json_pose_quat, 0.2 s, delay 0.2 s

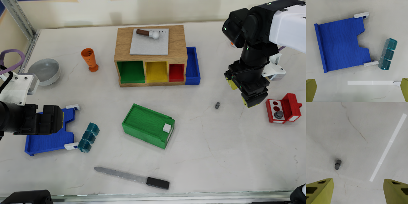R 300 -213 113, -2 -8 -100, -94 -34 5, 53. L 199 315 181, 41 3 -91, -1 -100 -4, 93. Camera -41 14 619, 54 4 -84, -1 -100 -5
{"right": {"position": [0.300, -0.213, 0.113], "rotation": [0.039, 0.819, -0.573, 0.013], "gripper": 0.053}, "left": {"position": [0.199, 0.315, 0.181], "rotation": [0.019, -0.977, 0.009, -0.212], "gripper": 0.093}}

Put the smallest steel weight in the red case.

{"right": {"position": [0.317, -0.172, 0.105], "rotation": [0.066, 0.837, -0.536, 0.093], "gripper": 0.054}}
